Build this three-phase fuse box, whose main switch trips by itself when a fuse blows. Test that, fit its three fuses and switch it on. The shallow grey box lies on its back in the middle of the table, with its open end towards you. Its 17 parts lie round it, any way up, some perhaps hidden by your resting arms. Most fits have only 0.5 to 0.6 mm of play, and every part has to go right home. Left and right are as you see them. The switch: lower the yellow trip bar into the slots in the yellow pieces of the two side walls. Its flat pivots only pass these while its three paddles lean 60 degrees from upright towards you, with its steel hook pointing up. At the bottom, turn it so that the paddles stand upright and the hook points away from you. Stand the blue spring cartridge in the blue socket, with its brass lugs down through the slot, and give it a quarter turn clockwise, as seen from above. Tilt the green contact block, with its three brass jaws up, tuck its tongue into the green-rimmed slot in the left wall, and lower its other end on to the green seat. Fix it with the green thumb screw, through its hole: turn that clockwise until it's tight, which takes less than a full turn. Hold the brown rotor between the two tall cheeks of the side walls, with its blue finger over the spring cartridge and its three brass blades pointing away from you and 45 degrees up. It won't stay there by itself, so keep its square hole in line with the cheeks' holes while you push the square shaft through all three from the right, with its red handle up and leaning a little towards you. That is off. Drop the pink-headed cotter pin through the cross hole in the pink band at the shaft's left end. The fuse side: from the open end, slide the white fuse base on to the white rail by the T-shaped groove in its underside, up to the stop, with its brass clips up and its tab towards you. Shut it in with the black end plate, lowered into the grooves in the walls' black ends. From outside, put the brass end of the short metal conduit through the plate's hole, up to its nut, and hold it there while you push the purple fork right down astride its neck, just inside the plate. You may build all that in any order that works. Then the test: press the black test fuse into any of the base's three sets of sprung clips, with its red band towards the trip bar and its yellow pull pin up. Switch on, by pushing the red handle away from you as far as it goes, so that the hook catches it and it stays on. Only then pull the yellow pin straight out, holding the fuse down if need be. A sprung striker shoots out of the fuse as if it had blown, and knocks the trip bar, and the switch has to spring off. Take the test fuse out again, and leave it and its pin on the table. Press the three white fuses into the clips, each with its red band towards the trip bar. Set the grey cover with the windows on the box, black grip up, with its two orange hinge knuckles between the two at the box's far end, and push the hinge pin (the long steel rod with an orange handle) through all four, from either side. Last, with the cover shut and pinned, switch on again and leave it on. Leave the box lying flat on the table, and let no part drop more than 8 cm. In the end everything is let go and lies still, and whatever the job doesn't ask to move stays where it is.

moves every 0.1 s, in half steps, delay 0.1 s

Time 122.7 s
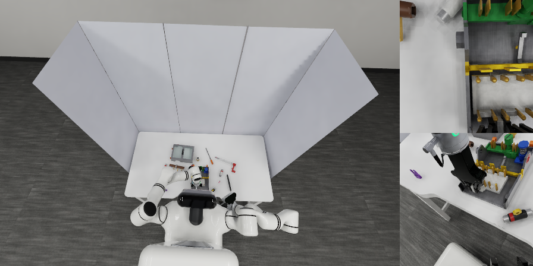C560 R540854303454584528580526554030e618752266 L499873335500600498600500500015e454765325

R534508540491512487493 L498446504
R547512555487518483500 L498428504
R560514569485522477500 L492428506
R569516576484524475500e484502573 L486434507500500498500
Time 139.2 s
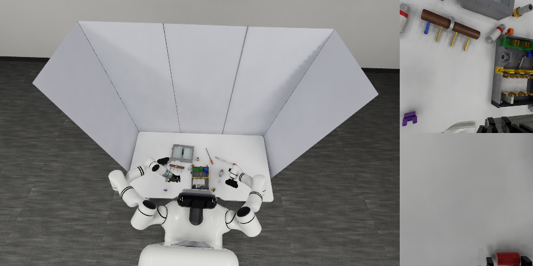C560 R578873371519592534408504539043e590762312 L466840339538592496592463511015e394747312

R496514504
R496508502500500502476
R496502502500500502476
R498500500500500500485
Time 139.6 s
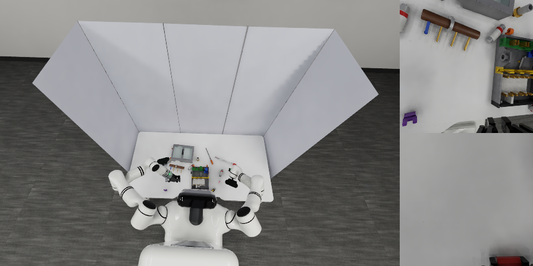C560 R578875372518592534408504539032e588764312 L466840339538592496592463511015e394747312

R498500500500500500489
R498500500500500500489
R498500500500500500489
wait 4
R498484500
R500466500
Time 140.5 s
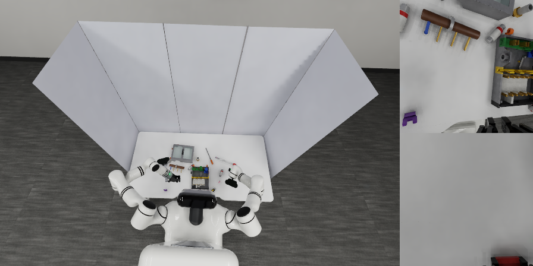C560 R578875371518592534408504539031e589763312 L466840339538592496592463511015e394747312

R504438506
R508420506500498498490
R490418503494488500490
R476424497490482501490
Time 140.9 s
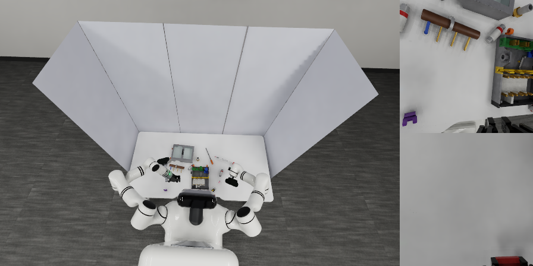C560 R576863370517593532407504537031e593756314 L466840339538592496592463511015e394747312

R447430489486472501490
R429434482480460503490
R417444481478456507490e485466523
R415452479480456507490e477478521
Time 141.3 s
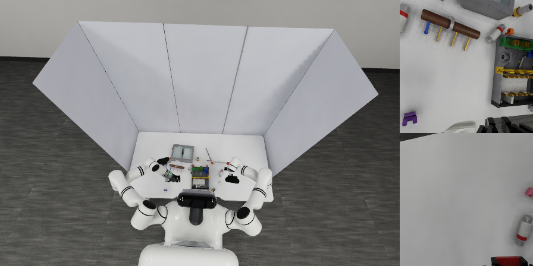C560 R563850366507597522401505511031e593746319 L466840339538592496592463511015e394747312

R412466471479454509490
R404472472479452511490
R404486474483454515490 L510504503506508502516
R400500470483452517490 L518506505514516501516
